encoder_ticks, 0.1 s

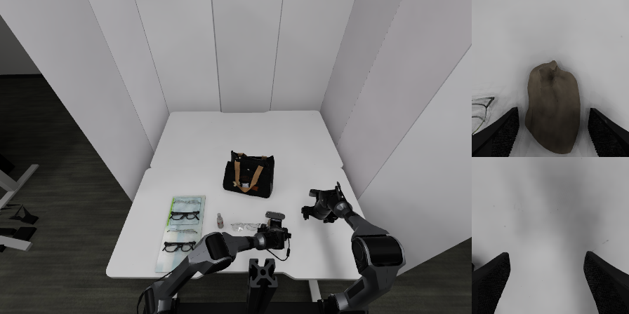R joints 0 95 -59 -5 50 16, 327 -301 101, 14 -3 -99, -19 -98 0, 75. L joints -66 135 -98 45 45 -84, 310 -123 18, 54 -9 -84, -19 -98 -1, 69. Camera -126 27 973, 69 2 -72, 1 -100 -2
2044,3129,1372,1996,2618,2228,75,1296,3579,936,2557,2561,1096,69

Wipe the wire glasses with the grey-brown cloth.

2044,3129,1372,1996,2618,2228,76,1303,3516,978,2512,2552,1148,69
